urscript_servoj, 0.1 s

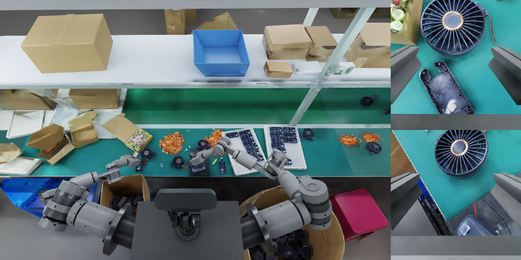R joints 144 -83 -140 -58 62 57 -2, 447 41 85, 13 56 -82, 80 -55 -24, 74. L joints 76 59 -42 -93 -10 46 -47, 499 351 59, 51 -25 -82, -45 -89 0, 73. Camera -162 -30 1439, 54 1 -84, 0 -100 -1
servoj([2.5155, -1.4561, -2.4363, -1.0184, 1.0806, 0.9934, -0.0395]) # right
rq_move(2) # right
servoj([1.3233, 1.0238, -0.7278, -1.6256, -0.1813, 0.7972, -0.8131]) # left
rq_move(3) # left

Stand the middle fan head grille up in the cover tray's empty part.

servoj([2.5663, -1.4705, -2.5170, -1.0288, 1.0185, 0.9606, -0.1379]) # right
rq_move(1) # right
rq_move(0) # left
